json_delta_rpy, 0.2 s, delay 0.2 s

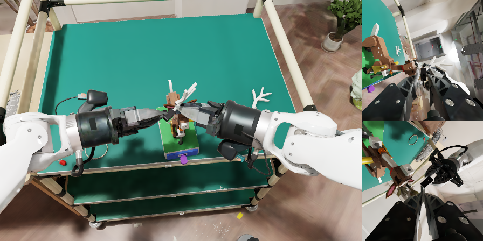R 509 -24 244, 49 86 -14, -66 47 59, 9. L 494 23 231, 20 -97 -10, -26 -15 95, 20. Camera 179 6 746, 51 -5 -86, -9 -100 1

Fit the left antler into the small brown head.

{"right": {"position": {"x": -15.6, "y": -24.7, "z": -3.8}, "rotation": {"roll": -0.8, "pitch": 2.9, "yaw": -5.6}, "grip": 0.00}, "left": {"position": {"x": 0.9, "y": 0.2, "z": 0.3}, "rotation": {"roll": 3.9, "pitch": -4.5, "yaw": -2.5}}}
